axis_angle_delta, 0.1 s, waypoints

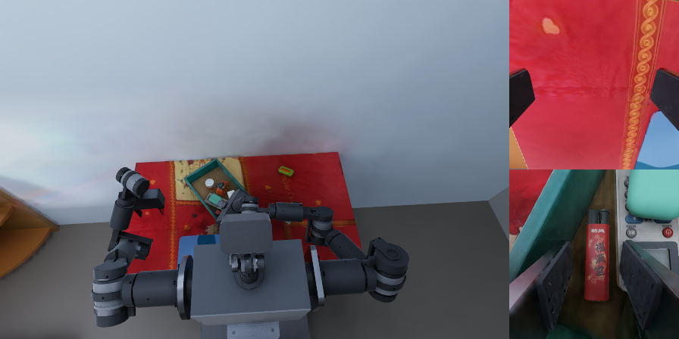R 375 118 40, 25 44 -87, 86 -50 -1, 33. L 372 416 91, -2 0 -100, 3 -100 0, 86. Camera -168 -16 1268, 53 -2 -85, -6 -100 -2

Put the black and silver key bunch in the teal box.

right position: 0.1 0.0 0.1; rotation: 0.41 -0.11 0.90 0.1; gripper: 3.1
left position: 0.0 0.0 0.0
